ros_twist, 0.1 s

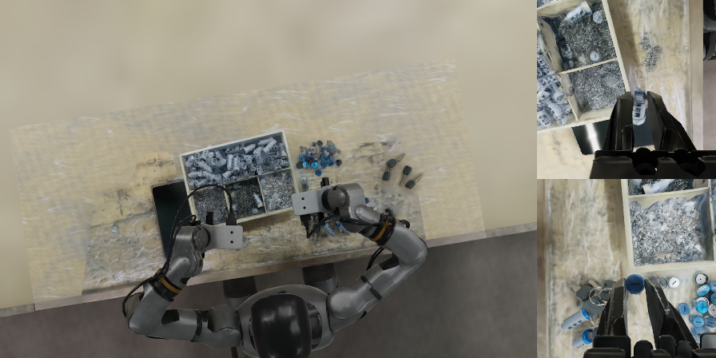R 241 -99 84, -2 44 -90, 100 -2 -4, 16. L 207 124 128, -2 -25 -97, -99 15 -1, 13. Camera 256 -3 1517, 4 -1 -100, -16 -99 0

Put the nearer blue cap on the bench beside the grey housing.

right_twist: {linear: {x: -0.037, y: 0.042, z: 0.008}, angular: {x: -0.03, y: -0.01, z: 0.09}}
right_gripper: {position: 0.000}
left_twist: {linear: {x: -0.090, y: 0.022, z: -0.086}, angular: {x: -0.04, y: 0.04, z: -0.05}}
left_gripper: {position: 0.000}
